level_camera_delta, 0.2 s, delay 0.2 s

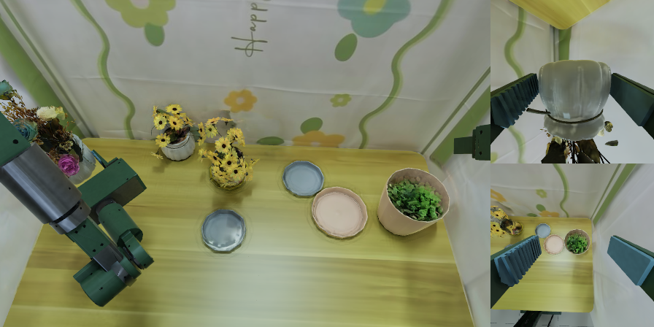R 364 415 301, 1 83 56, 100 0 -2, 86. L -342 603 378, -64 29 71, -73 4 -68, 85. Camera 818, 0 84 55, 100 0 0

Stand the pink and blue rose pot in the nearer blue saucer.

R500500500 L521499541511519502483
